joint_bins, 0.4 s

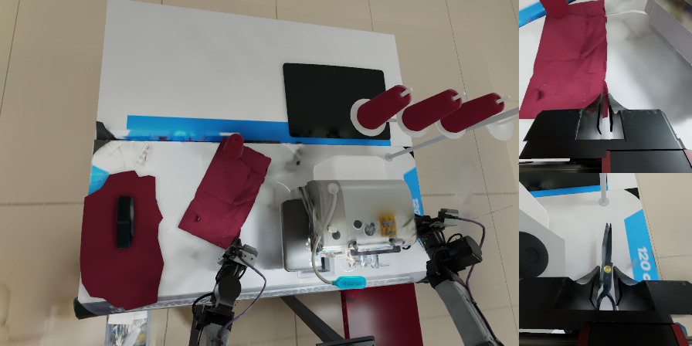R joints -37 112 66 15 -27 -15, 447 -504 78, 88 -10 -47, -12 -99 0, 25. L joints -18 104 28 52 5 8, 386 111 25, 84 -37 -40, -44 -90 -9, 9. Camera 447 202 852, 19 -20 -96, -4 -98 20

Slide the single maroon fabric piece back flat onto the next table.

132 158 143 142 125 126 0 137 143 152 120 134 131 0
